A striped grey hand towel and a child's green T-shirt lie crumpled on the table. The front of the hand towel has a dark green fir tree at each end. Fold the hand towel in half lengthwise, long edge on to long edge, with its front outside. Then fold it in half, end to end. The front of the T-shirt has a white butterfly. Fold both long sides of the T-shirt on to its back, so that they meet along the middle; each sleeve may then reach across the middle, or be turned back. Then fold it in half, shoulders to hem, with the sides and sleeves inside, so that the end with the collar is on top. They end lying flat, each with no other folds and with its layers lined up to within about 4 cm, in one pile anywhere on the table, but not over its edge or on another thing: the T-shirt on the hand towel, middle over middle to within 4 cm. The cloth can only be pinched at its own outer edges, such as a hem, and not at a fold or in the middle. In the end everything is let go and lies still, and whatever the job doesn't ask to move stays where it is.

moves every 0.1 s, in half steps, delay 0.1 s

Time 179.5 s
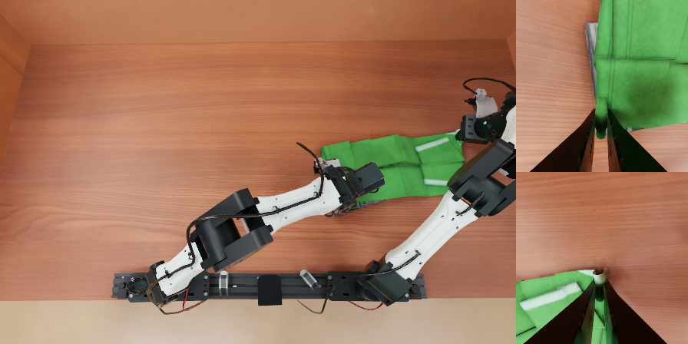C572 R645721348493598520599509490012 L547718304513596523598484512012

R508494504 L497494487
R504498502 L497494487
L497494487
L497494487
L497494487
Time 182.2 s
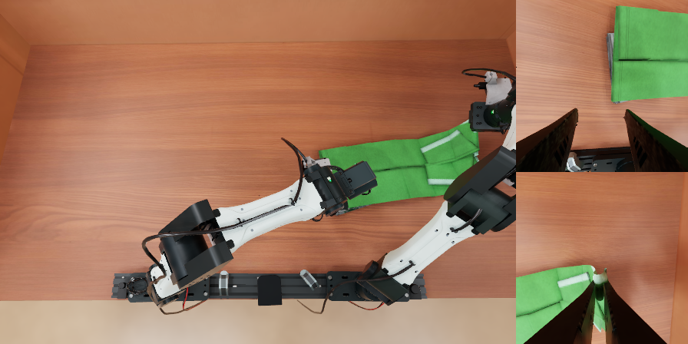C572 R639695346516595529599486492012 L534700295517596522597480510063

R447370492514498463490 L434394466513510469514
R450392487510500466490 L441410469514510473507
R470432486505502475490 L462438479510508481500
R465438485505502475490 L460438483512508480512
R455434483505502475490 L452434480511508478512
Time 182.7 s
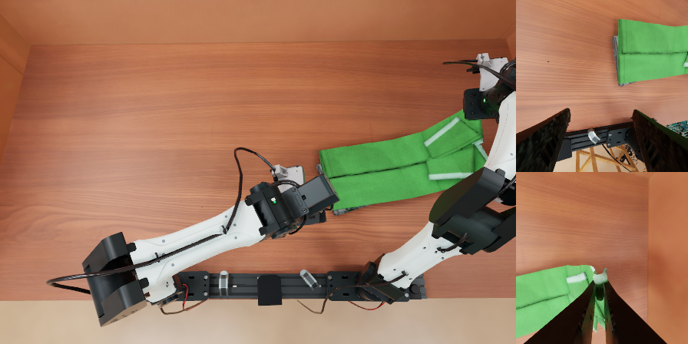C572 R631678347529589535595471494012 L523688288530592526595468504082

R438420481508500472490 L437424474512508474506
R455426486509500477490 L459430485512506477500
R455430483509502477490 L456438484511506478500
R448440481508502478490 L447444479509506482500
R431438479508500478490 L432434473511508478500
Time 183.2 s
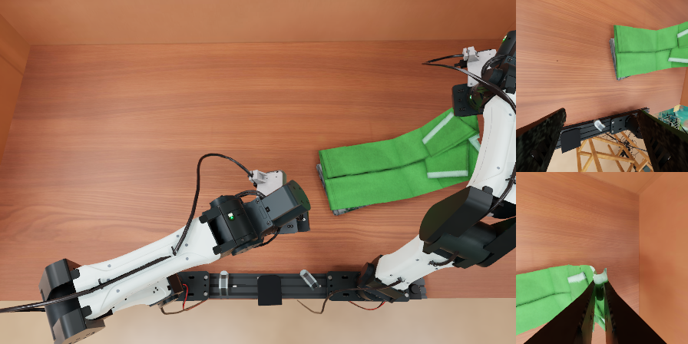C572 R620669346537585538592461497011 L512680284540587528591459499087

R449444479508502481490 L454440481510506481500
R448448475508502481490 L459448482509506482500
R442458470505502481490 L456458482509506485500
R425460471505500481490 L448452478509506482500
R419462471509500480490 L456448482509506482500
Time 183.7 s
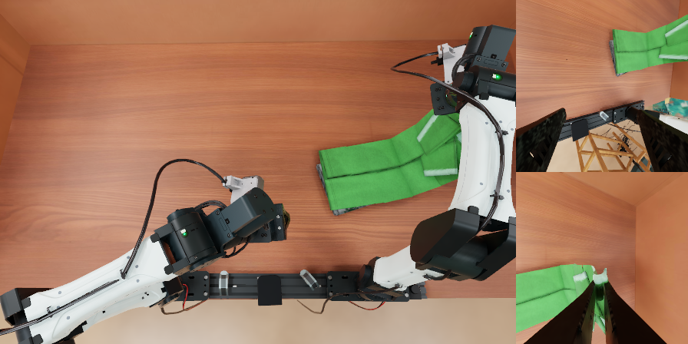C572 R606663345542581542589454501011 L502672279548582530587451495087

R422468468511502478490 L467458485509506485500
R425474468508504478490 L475470489507504489500
R427482472509504477490 L482476491506504492500
R429490470509504477490 L488478495505502493500
R432496471511504478490 L490482498505502493500
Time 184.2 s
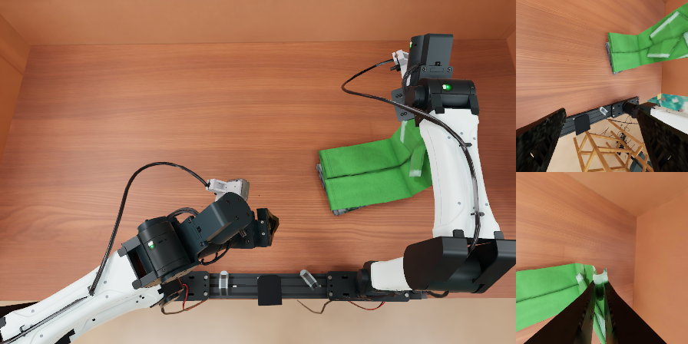C572 R587663342547576545584446506011 L498669278552580530585447492087

R437500474512506477490 L490482498505500493500
R440506474515508477490 L490482498505500493500
R441512476515508477490 L492480499505500493500
R447518476517510476490 L492484499503500495500
R452524480517510476490 L497490500
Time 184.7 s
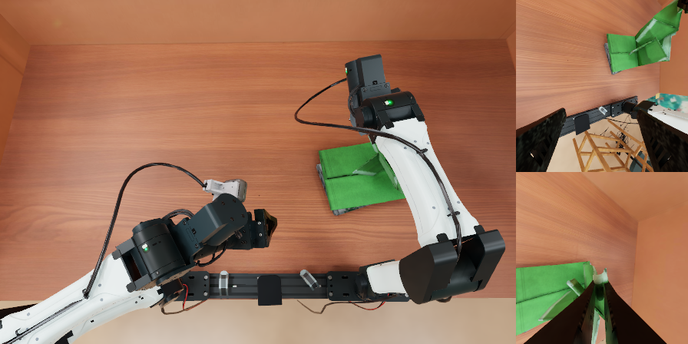C572 R570669340553571547577437508011 L497667277554578531583446492087

R455534483515510475490 L500494500
R457548486512510474490 L500494500
R460556486512510474490 L500494500
R463558486514508476490 L500494500
R467558488515506475490 L501494502
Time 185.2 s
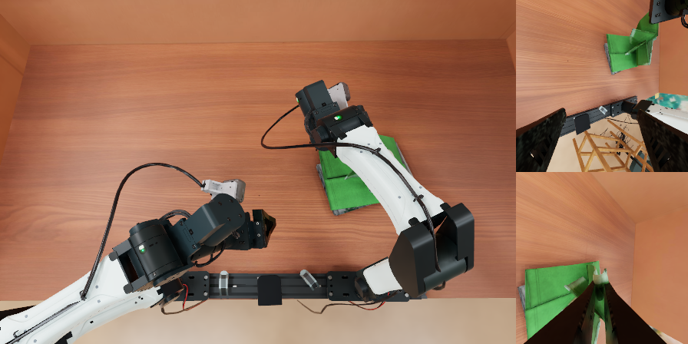C572 R558681338561563548569428506011 L497667277554578531583445491087

R473560489514504476490 L501496502
R475562489512504474490 L501496502
R478564489511502475490 L501496502
R480566491511500475490 L501496502
R485558491511498478490 L503496500
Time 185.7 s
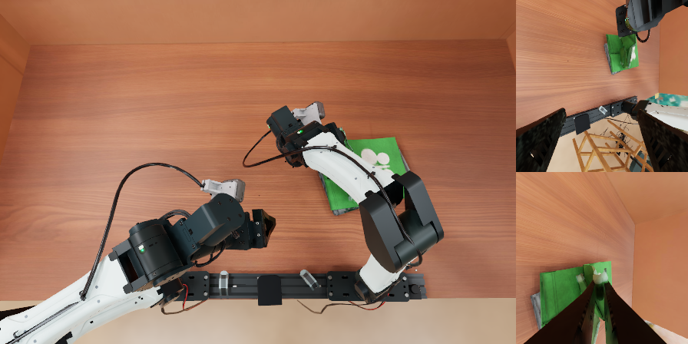C572 R551697337567556548561421506011 L497667277554578531583445491087

R490550490511496478490 L503496500
R491542489509496480490 L503496500
R495530488506496482490 L503496500
R500518490507498486490 L501496502
R501508489505500493514 L503496500
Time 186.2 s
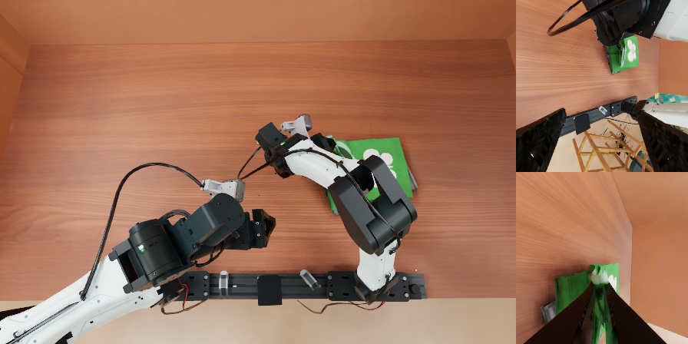C572 R549706337571548551553415506011 L497667277554578531583445491087

R500504487505500496506 L503496500
R493488482505500496522
R488470479505498496516
R480442482507498496516
R476418493513498503507
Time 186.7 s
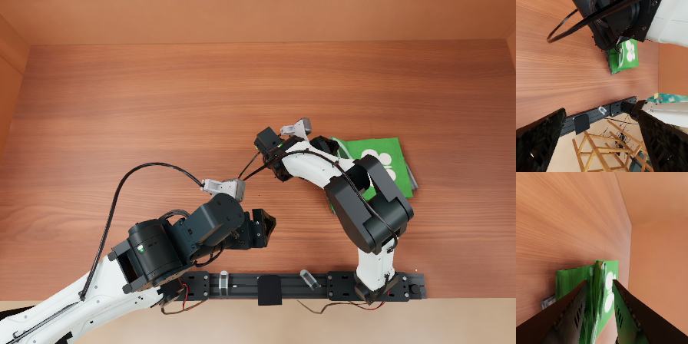C572 R549705333573548548550414510038 L497667277555578531583445491087

R476414502518498506500
R480412504519498508500
R484418503518498506500
R488426502517498504500
R488432502517498504500
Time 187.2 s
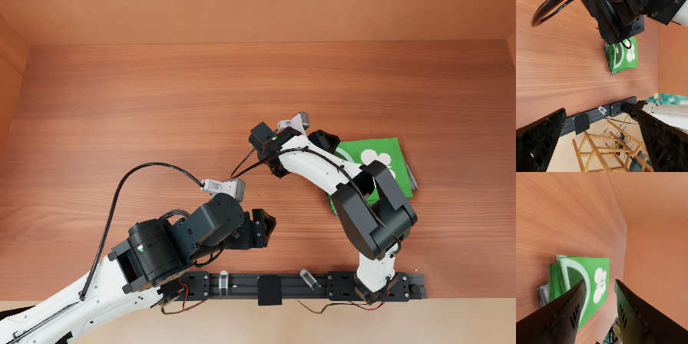C572 R546695333573548548550414509041 L497667277555578531583445491087

R490438500517498504500
R490444500517496504500
R491446502517496504500
R491446502515496503500
R493444501515496503500
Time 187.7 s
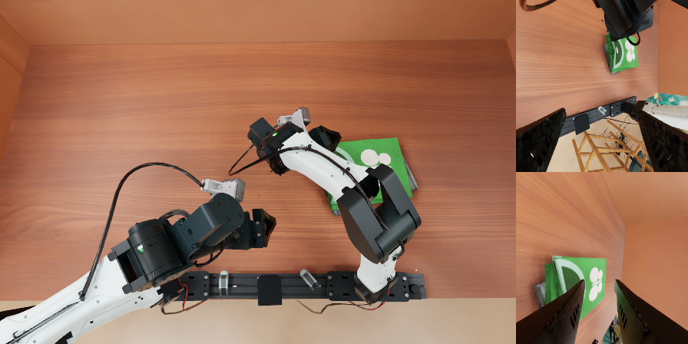C572 R546691334573548548551414508041 L497667277555578531583445491087

R492444499514496501500
R492448499514496501500
R491454502515496503500
R493458501515496503500
R494460499515496503500
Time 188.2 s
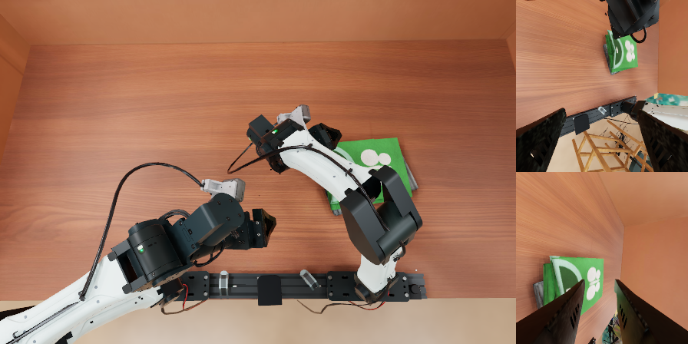C572 R546688334573548549551414508041 L497667277555578531583445491087

R494460499515496503500
R494462499514496501500
R497468500511498501500
R500482500507498499500
R501492502
R502494499
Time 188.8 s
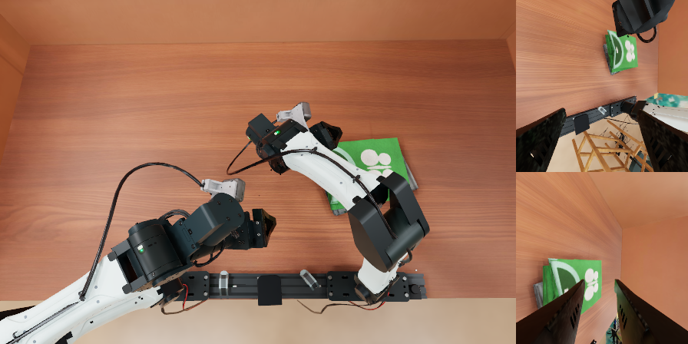C572 R545684334572547552552415504041 L497667277555578531583445491087

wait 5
R502504499
R502504499
R502504499
R502504499
hold
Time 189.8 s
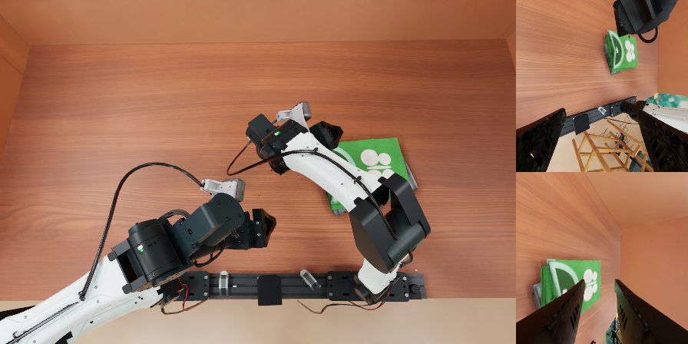C572 R545683334572546552552414504041 L497667277555578532583445491087

hold
hold
hold
hold
hold
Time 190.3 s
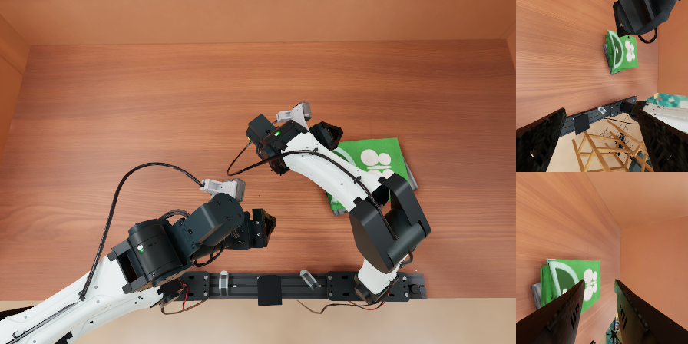C572 R545683333572546552552414504041 L497667277555578532583445491087

hold
hold
hold
hold
hold
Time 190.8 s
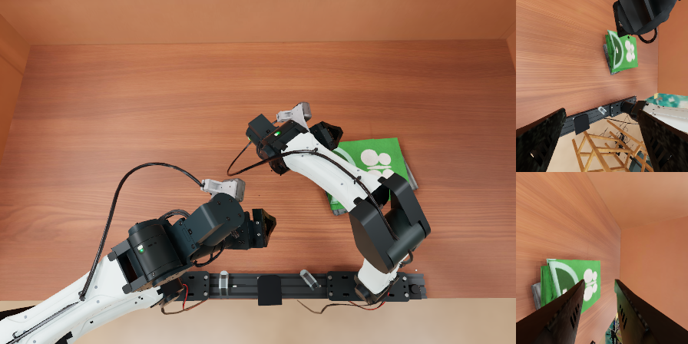C572 R545683333572546553551414504041 L497667277555578532583445491087

hold
hold
hold
hold
hold
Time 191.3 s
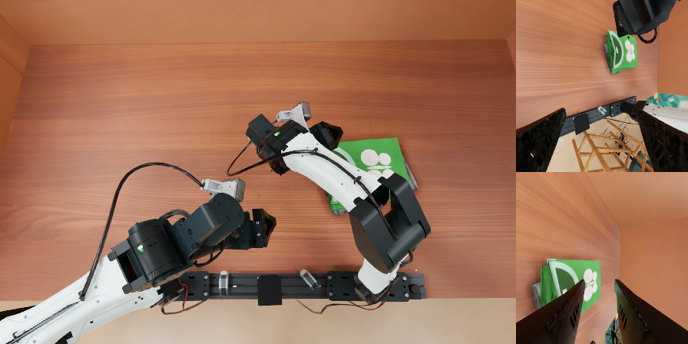C572 R545683333572546553551414504041 L497667277555578532583445491087

done
